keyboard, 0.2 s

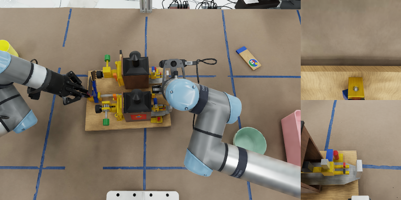R 77 704 315, -1 88 47, 100 -1 5, 25. L -249 710 288, 59 81 2, -6 1 100, 16. Camera 796, 1 94 35, 100 -1 0

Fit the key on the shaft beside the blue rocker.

R> x21 L> x12
